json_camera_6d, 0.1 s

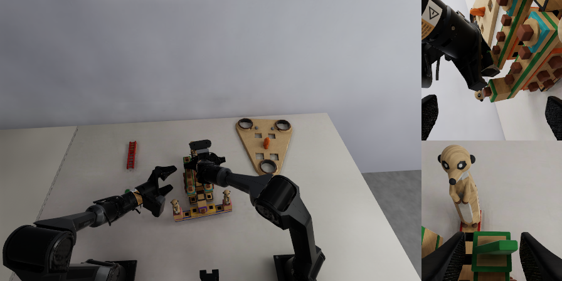R -31 79 926, -10 -9 99, 98 -15 9, 49. L -148 143 807, 69 -30 66, -24 77 60, 99. Camera 887, -3 -62 -79
{"right": {"position": [-0.031, 0.079, 0.926], "rotation": [-0.144, -0.984, -0.109, 0.984, -0.154, 0.087], "gripper": 0.049}, "left": {"position": [-0.148, 0.143, 0.807], "rotation": [0.685, 0.569, -0.455, -0.241, 0.766, 0.596], "gripper": 0.099}}

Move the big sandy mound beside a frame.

{"right": {"position": [-0.030, 0.076, 0.911], "rotation": [-0.151, -0.981, -0.120, 0.983, -0.162, 0.088], "gripper": 0.049}, "left": {"position": [-0.148, 0.143, 0.807], "rotation": [0.685, 0.569, -0.454, -0.241, 0.766, 0.596], "gripper": 0.099}}
